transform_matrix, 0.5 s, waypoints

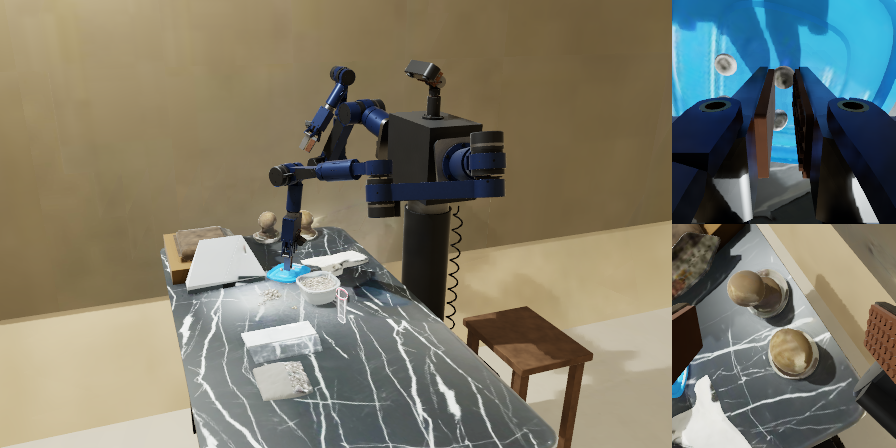R 233 -503 325, 55 1 -83, -51 -78 -35, 74. L 423 -85 37, 10 -7 -99, 58 82 0, 9. Camera 894 1678 847, -32 -88 -34, -94 34 0
right matrix: 0.655 -0.513 0.555 0.233 -0.622 -0.783 0.010 -0.503 0.429 -0.352 -0.832 0.325; gripper: 0.074
left matrix: -0.810 0.578 0.096 0.423 0.574 0.816 -0.067 -0.085 -0.117 0.001 -0.993 0.037; gripper: 0.009

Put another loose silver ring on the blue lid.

left matrix: -0.809 0.579 0.104 0.423 0.574 0.815 -0.075 -0.085 -0.128 0.000 -0.992 0.027; gripper: 0.021
